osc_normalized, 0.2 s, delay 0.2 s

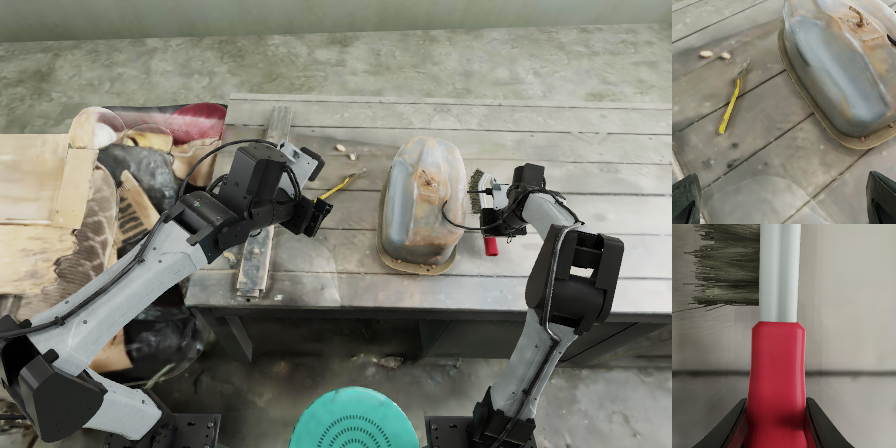R 470 -416 37, 37 1 -93, 1 -100 -1, 26. L 360 33 293, 66 -48 -58, -59 -81 0, 83. Camera -83 -7 846, 57 -2 -82, 0 -100 2

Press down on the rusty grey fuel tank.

[-0.001, 0.000, -0.003, 0.007, -0.002, 0.000, 1.00, -0.026, 0.090, 0.013, 0.009, 0.017, 0.032, -0.91]
